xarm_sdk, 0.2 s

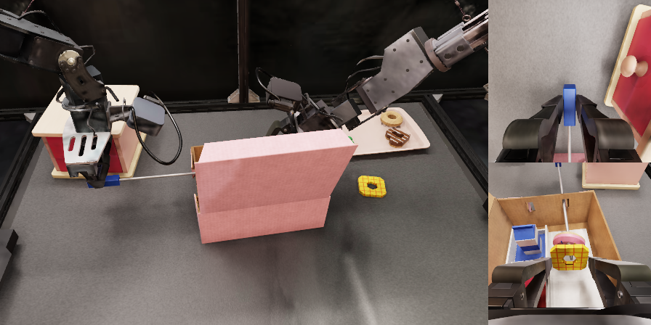R 171 -13 56, 3 75 -66, 100 -5 -1, 45. L 154 252 70, 0 0 -100, 100 8 0, 14. Camera -314 55 530, 73 -6 -69, -8 -100 0
right.set_servo_cartesian([171.4, -12.8, 55.8, -179.5, -48.6, 87.0])
right.set_gripper_position(611)
left.set_servo_cartesian([154.3, 252.2, 69.6, 179.8, -0.3, 94.4])
left.set_gripper_position(185)

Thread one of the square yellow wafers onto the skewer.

right.set_servo_cartesian([173.0, -4.7, 60.5, -179.3, -49.3, 86.5])
right.set_gripper_position(0)
left.set_servo_cartesian([154.3, 252.4, 69.4, 179.9, -0.3, 94.4])
left.set_gripper_position(0)
